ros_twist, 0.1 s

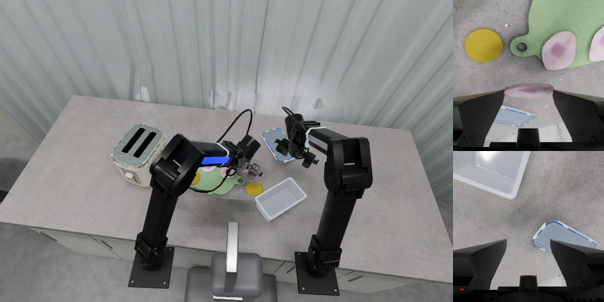R 394 -229 127, 20 -16 -97, 57 82 -1, 65. L 362 -25 106, 41 -15 -90, 49 87 8, 64. Camera -169 36 984, 57 0 -82, 4 -100 2

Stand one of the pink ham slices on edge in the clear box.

right_twist: {linear: {x: 0.074, y: -0.058, z: 0.021}, angular: {x: 0.03, y: -0.03, z: 0.24}}
right_gripper: {position: 0.074}
left_twist: {linear: {x: -0.197, y: -0.163, z: 0.044}, angular: {x: 0.31, y: 0.50, z: -0.63}}
left_gripper: {position: 0.048}
